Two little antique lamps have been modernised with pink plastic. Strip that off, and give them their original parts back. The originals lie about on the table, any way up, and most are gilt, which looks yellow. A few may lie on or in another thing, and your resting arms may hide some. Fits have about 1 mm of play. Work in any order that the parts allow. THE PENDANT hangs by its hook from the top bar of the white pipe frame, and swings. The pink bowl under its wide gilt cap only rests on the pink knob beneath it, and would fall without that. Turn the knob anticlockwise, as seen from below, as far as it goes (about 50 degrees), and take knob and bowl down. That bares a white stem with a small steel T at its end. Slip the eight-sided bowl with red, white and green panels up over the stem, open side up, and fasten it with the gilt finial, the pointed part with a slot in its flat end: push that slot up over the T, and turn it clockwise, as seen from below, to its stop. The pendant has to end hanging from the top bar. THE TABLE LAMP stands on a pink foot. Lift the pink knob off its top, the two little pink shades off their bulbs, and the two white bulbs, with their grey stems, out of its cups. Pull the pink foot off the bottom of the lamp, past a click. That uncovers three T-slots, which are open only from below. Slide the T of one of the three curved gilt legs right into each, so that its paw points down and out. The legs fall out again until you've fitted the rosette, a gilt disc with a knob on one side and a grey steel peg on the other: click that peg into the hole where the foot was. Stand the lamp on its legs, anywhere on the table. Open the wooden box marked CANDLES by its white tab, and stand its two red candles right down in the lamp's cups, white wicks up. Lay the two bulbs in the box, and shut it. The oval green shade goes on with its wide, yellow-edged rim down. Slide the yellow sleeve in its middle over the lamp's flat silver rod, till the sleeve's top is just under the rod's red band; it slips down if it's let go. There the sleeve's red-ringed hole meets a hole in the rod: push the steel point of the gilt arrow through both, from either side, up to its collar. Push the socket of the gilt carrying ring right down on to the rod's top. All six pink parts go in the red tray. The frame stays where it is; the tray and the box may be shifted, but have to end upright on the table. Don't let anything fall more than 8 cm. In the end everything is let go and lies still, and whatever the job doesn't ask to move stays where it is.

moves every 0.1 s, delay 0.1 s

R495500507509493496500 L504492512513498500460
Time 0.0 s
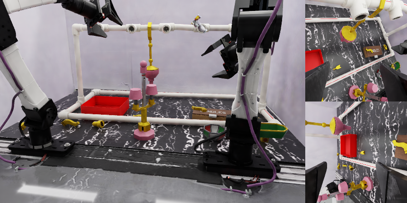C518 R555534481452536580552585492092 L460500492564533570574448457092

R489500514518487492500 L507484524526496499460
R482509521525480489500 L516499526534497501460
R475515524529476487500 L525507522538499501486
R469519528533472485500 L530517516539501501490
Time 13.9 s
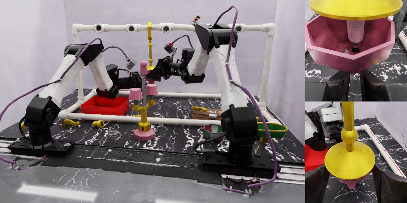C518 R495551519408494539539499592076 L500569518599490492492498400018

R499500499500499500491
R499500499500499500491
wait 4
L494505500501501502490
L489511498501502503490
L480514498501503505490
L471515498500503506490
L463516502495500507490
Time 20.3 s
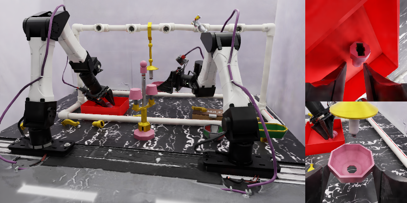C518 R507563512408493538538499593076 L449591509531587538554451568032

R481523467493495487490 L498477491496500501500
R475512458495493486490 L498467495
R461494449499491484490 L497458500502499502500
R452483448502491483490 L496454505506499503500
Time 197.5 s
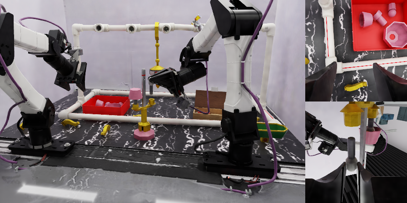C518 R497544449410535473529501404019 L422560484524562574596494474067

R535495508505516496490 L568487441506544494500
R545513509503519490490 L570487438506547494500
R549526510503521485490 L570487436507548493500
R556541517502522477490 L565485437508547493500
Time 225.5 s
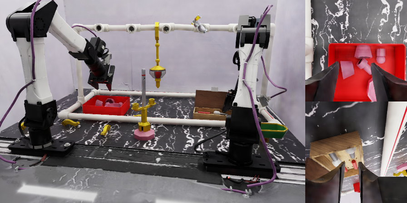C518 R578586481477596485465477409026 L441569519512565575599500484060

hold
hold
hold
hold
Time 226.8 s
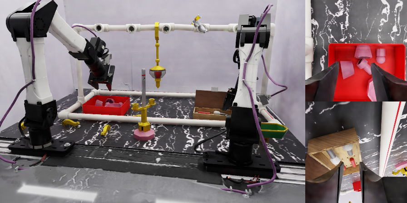C518 R578583481478596485465478409030 L441569519512565575599500484060

R501475508523485488500
R500482509526482486500
R493487509531476483500
R488488509536472480500
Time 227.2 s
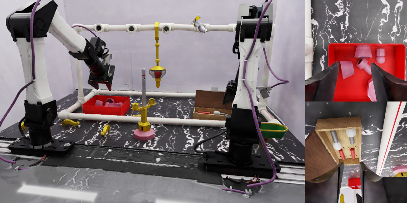C518 R576576480485599502474498404030 L441569519512565575599500484060

R482490506538469477500
R479489509539468474500
R483488511538469471500
R488487511536471468500
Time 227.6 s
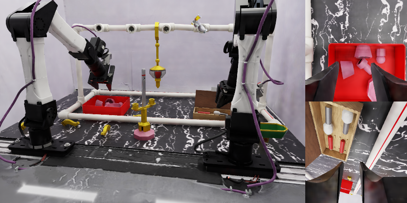C518 R568576474494597523498523403030 L441569519512565575599500484060

R497482512535476465500
R504476513536479462500
R503472512536480461490
R499469509535480460490
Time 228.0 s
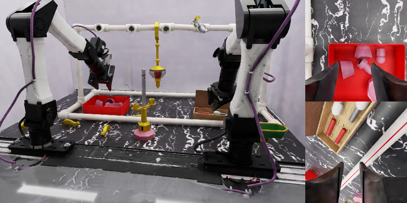C518 R560575469509585553536547419029 L441569519512565575599500484060

R484473505531475462492
R470476501527471464500
R460482496521467465500
R455487492516465465500
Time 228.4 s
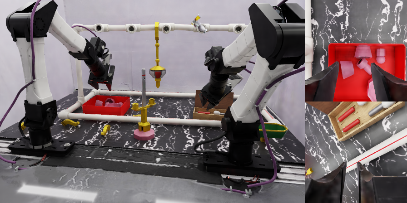C518 R551573464512565575571547448021 L441569519512565575599500484060

R460486488515466464510
R465485485515467463510
R468479483522469466508
R467472484527470470500
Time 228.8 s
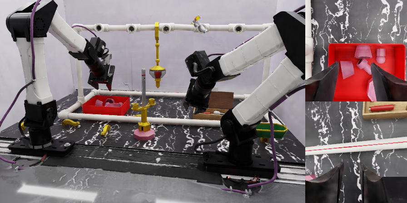C518 R534573456496557582596524488030 L441569519512565575599500484060

R460474483529471479500
R453474484529471488500
R450477486525475496500
R449477488521477502500
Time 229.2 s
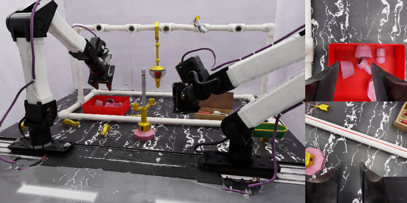C518 R520571445472542587596503529030 L441569519512565575599500484060

R450475491518481507500
R451474491515483510500
R453473490513484512500
R454470489512484515500
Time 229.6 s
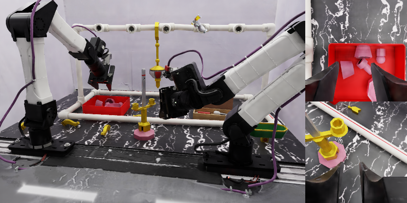C518 R507571439453533582586498550030 L441569519512565575599500484060

R461475490510487515500
R467479491509489514500
R480495495506493508500
R490508497504496502500
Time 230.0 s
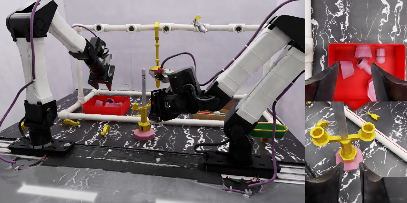C518 R498571436441527576579500561030 L441569519512565575599500484060

R494504500504498502500
R493495501504498504500
R490483502505499507500
R489480502505499508500
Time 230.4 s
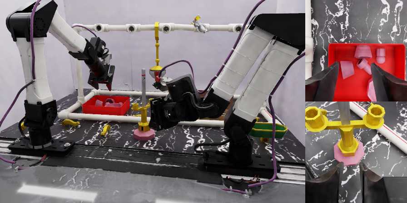C518 R499578435441530575578497562030 L441569519512565575599500484060

R491483502504499506500
R492484503504499506500
R493486503504500505500
R493487502503500505500
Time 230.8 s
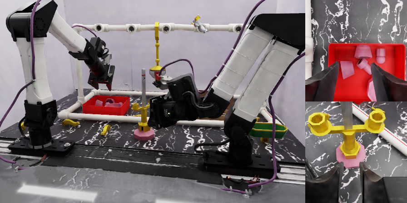C518 R498576435440528575578498563030 L441569519512565575599500484060

R495491502502500503500
R498495502
R499498502
R499499501
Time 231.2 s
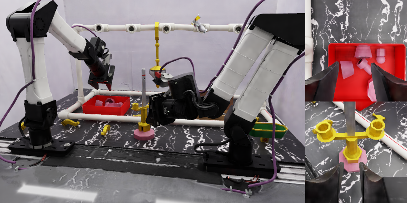C518 R496574435439524575577499563030 L441569519512565575599500484060

R499499501
hold
R499498501
R499498501
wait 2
R501501500
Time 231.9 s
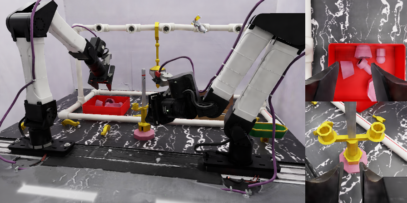C518 R496573435439523575577499563030 L441569519512565575599500484060

R501502500
R501502500
R501502500
hold
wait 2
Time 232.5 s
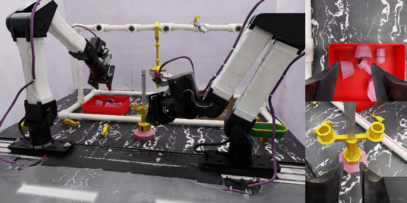C518 R496573435439524576578499563030 L441569519512565575599500484060

hold
hold
R497501504
R494503508
R491503511
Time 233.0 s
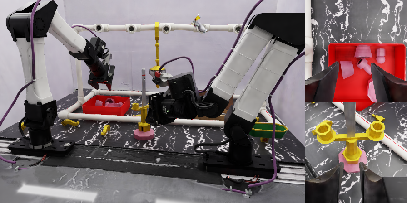C518 R496574435439525576578498563030 L441569519512565575599500484060

R487499513501500503500
R487493509502499505500
R486490508502498506500
R487490507502498506500
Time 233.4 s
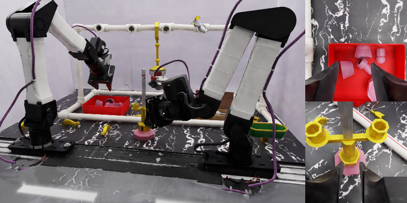C518 R495577438442528576579496561030 L441569519512565575599500484060

R488491509502498505500
R488494508502498504500
R489494508502498504500
R488494508502498504500
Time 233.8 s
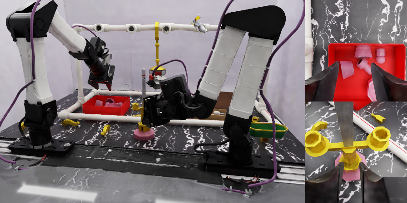C518 R493577440442527577579497561030 L441569519512565575599500484060

R489493507502498504500
R492492505502498504500
R494493503502498503500
R495493501501498503500
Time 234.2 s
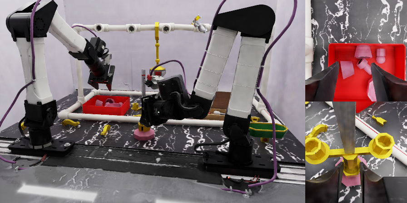C518 R491577442442526577579498561030 L441569519512565575599500484060

R496494501501498503500
R496494501501498503500
R497494501501499502500
R497496501
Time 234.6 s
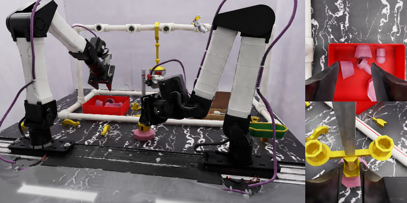C518 R490576442441525577579499561030 L441569519512565575599500484060

R498497500
R499498500
hold
R500499500500500500477
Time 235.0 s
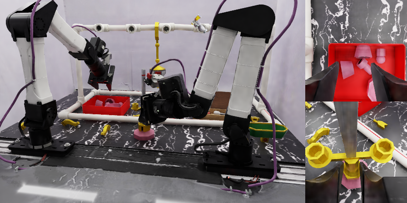C518 R490576442440524576579499562030 L441569519512565575599500484060

R500499500500500500477
R500499500500500500484
R500500500500500501488
R500500500500500501488
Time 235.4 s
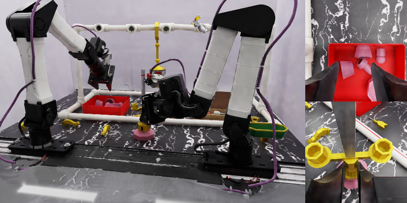C518 R490576442440524576579499562021 L441569519512565575599500484060

R500500500500500501488
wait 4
R505502498499500495490
R510506496498499489490
R509494497501497485490
R507482498505495483490
R504477497510491479490
R501475496514488477490
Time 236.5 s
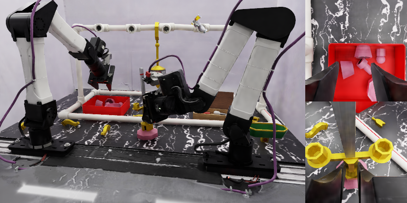C518 R492574441440529575576490564021 L441569519512565575599500484060

R501477493516486475490
R502479492517485474490
R501479490518483474490
R501477490518482475490
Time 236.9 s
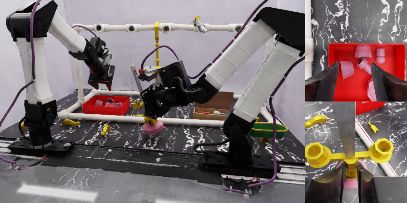C518 R494569440439533571563466570021 L441569519512565575599500484060

R500478490518482475490
R501480490518482475490
R501484490517482475490
R502487490517482475490
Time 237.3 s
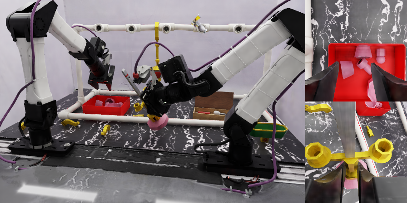C518 R495566437435539566540444572021 L441569519512565575599500484060

R502489491516482474490 L498502499499498500500
R502490491516481474490 L497504497497497500500
R502491491516481474490 L498505486494496500532
R502492492516481474490 L499506476491495500532
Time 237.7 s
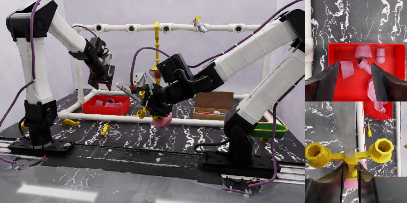C518 R497567434435548560511429569021 L441569519511565575599500485064

R503492491515480474490 L509503455487497498523
R504492492515480474490 L520499438483499496500
R505491492515479475490 L535494425477503492500
R506491492516479475490 L543496420471505489500
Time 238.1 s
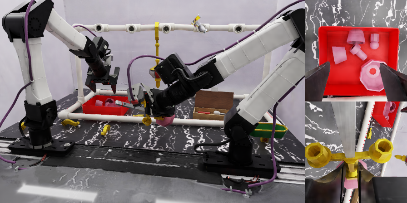C518 R499569432438558554480423560021 L446569508513572568599496484092

R506490493515478475490 L548497423466505488500
R506490493515478475490 L552492429464504487500
R505490494515478475490 L552487428463504488500
R505491494515478475490 L551490424461505491500
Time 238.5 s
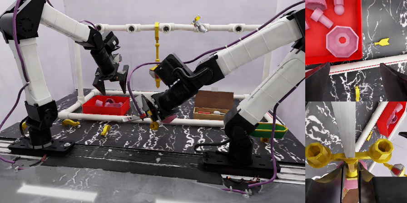C518 R502570429443566548452425545021 L461566488528584546596480479092

R505492494514478475490 L548493417456508494500
R506493495514478474490 L547492415453510495500
R507494495514477473490 L545485424451509496500
R508496495514477472490 L543479431449508496500
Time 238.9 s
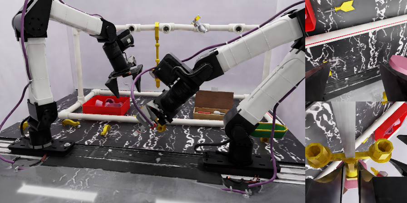C518 R503569428449573545429435526021 L478563469538592511591464479092

R510497494514476472490 L541475442451507496500
R511496494513476473490 L539473449453507497500
R513494494513477476490 L535478452459507499500
R513492494512478479490 L532482454463508501500
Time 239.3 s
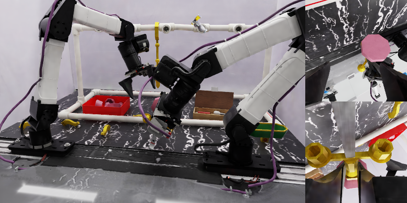C518 R505570426457580542412452503021 L493558457543586472587453488092

R511490495510482484490 L525488458471507502500
R509488496509486489490 L520492464476506503500
R506488498507491493490 L510493474483503503500
R504489499505494495490 L503492482487501503500
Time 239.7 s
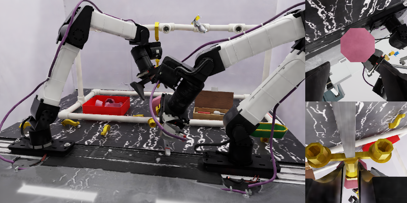C518 R508570425461583541408464486021 L503557449540578451586450492092

R504490500504496496490 L499492488490500503500
R503491501504498497490 L498493490492500503500
R502490501504498498490 L499494491493500502500
R502490501504499499490 L498495491493500502500
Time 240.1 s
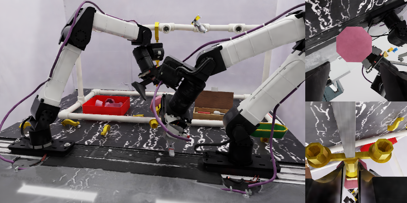C518 R508570424462583540408466482021 L503556447540576448586450493092

R502490502504499499490 L498497492493500502500
R502493503503500499490 L499498494495500502500
R503496504503501498490 L500498496497500501500
R503499503502501499490 L500499498
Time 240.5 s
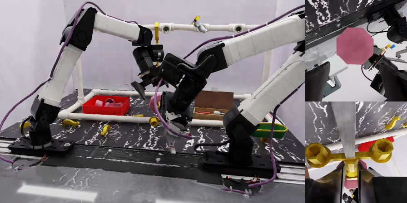C518 R508568424461583541408466480021 L503555446539573444587451496092

R502500503
R501501502
hold
hold
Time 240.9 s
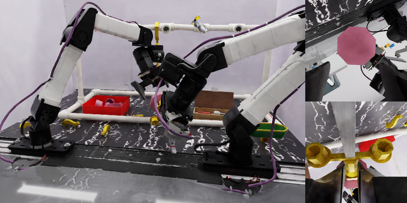C518 R509567424462582542408468480021 L503555445538573443587451497092

L503505496
L506511491
L506511492
L506514491
L506512493
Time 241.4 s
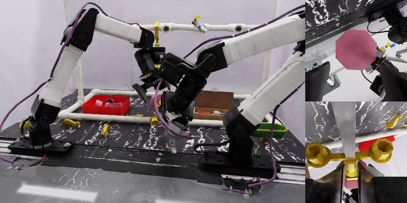C518 R509567424462582542408468480021 L504557443537573443588452496092

L506513494
L504510494
L504507496501499499500
L504506496
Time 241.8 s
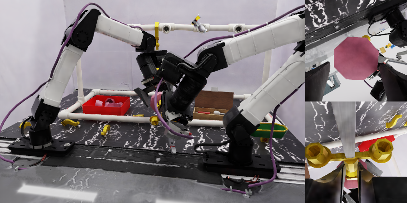C518 R508567424462582542408468480021 L506560440537573442588452496092

R500502499 L503507496
R501502499 L503508494
R501502499 L503508495
R502502499 L502505497
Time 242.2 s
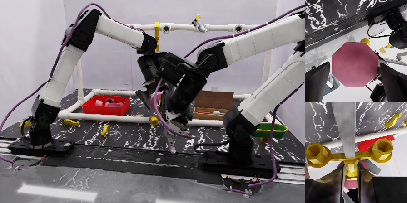C518 R508567424461582542408467480021 L507562439537573443588453496092

R501502499 L501503499
R501502500 L499502500
L498502500
L498502500
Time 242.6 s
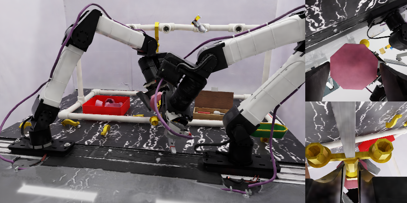C518 R508567424462582542408467480021 L508563438538573443588452496092

hold
L500497501
L500496501
L500496501
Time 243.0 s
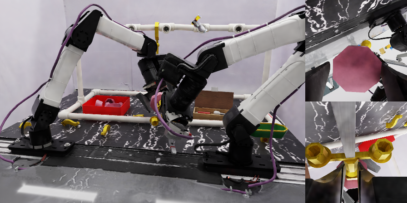C518 R508567424462582542408467480021 L508564438537573443588453497092

L499496500
L499497500
hold
hold
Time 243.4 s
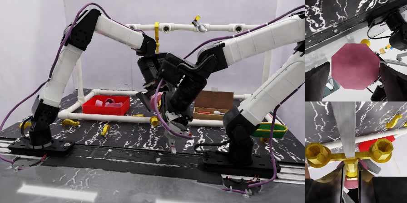C518 R508567424462582542408467480021 L508563438538573444587451496092

hold
hold
hold
L500501501499499500468
L500501501499499500468
